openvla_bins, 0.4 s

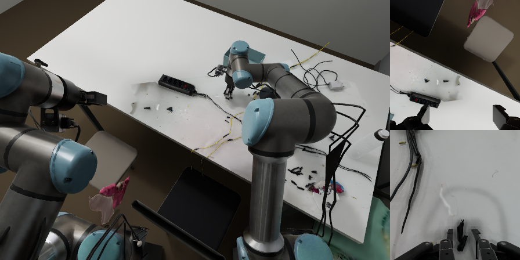R 180 -185 1179, -1 49 87, 47 -77 43, 29. L -309 -81 641, 1 1 100, -100 -3 1, 88. Camera 952, 2 -49 -87

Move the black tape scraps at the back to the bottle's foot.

128 128 128 128 128 128 84 128 128 128 128 128 128 255
